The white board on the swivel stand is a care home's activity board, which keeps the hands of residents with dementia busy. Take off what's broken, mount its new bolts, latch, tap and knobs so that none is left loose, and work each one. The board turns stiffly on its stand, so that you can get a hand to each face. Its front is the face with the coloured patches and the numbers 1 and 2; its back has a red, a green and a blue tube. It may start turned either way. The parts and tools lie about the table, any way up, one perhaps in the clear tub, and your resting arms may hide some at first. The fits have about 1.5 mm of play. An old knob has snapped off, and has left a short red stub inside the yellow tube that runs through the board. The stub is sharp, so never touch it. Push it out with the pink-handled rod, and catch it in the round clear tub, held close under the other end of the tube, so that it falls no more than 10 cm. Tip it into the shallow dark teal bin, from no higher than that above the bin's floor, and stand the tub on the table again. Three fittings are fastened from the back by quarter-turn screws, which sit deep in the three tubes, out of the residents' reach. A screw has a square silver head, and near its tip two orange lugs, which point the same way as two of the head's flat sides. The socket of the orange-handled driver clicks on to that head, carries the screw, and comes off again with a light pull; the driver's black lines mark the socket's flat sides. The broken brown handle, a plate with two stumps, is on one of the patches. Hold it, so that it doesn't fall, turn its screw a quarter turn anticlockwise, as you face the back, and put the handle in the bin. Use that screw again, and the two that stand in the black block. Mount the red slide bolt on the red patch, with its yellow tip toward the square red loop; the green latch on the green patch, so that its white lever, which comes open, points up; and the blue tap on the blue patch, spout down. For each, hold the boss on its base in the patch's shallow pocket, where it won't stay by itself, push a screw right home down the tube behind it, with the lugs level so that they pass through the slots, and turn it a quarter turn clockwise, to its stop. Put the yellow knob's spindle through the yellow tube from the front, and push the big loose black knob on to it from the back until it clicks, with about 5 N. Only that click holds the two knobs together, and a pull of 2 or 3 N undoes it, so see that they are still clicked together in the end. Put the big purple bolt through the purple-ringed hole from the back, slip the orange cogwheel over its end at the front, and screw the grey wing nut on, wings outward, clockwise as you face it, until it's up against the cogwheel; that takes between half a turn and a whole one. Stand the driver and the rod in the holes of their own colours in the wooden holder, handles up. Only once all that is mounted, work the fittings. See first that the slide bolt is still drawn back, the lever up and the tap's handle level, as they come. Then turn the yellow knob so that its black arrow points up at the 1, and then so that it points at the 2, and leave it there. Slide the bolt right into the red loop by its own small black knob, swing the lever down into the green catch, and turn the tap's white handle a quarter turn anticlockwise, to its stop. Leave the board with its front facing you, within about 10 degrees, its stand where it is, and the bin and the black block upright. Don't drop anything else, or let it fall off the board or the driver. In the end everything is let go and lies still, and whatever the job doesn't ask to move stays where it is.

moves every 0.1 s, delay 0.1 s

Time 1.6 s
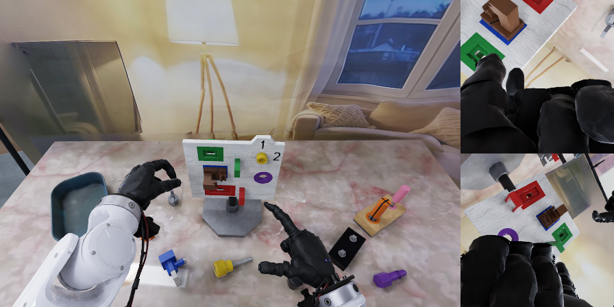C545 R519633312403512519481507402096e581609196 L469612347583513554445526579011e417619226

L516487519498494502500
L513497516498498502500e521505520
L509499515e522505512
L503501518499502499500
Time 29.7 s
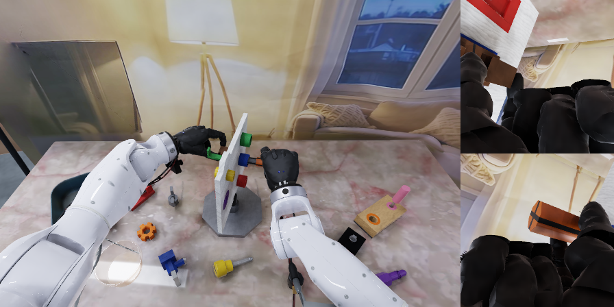C545 R526631369467564569474565428021e578616247 L492631382591533473529498596030e430599282

R500504499510500496490
R500503499504500498490
R500503499
R499502499
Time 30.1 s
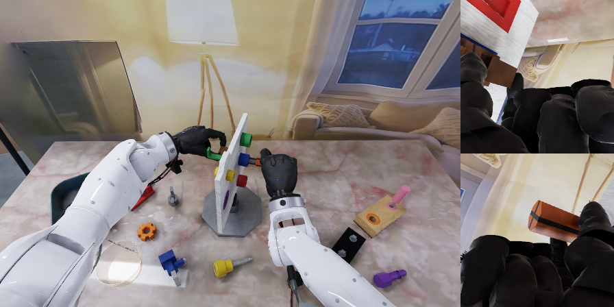C545 R526631369469560573476570433021e577616246 L492631382591533473529498596030e430599282

R499502499
R500502499
R500502499
R500502499
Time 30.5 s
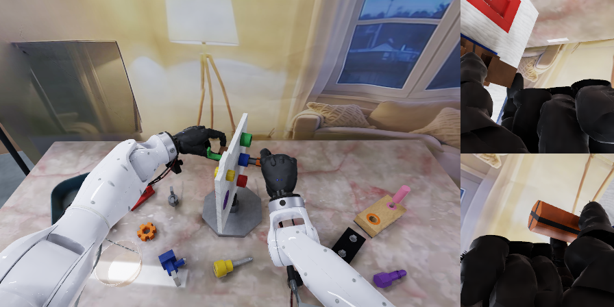C545 R526631369469560573476570433021e576616246 L492631382591533473529498596030e430599282

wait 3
L500500499
L499499499
L497499500
L496499500
L494499501
L492497502
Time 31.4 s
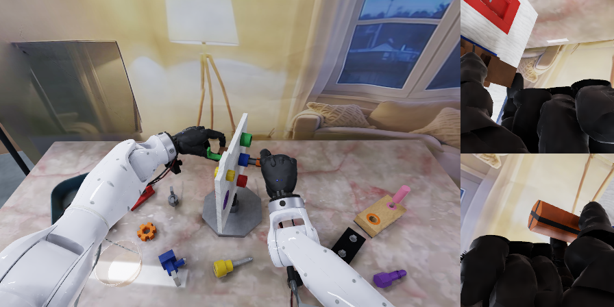C545 R526631369469560573476570432021e576617246 L491632382590533473530498596030e430599282

L493497502
L493496503
L493496503
L493496503
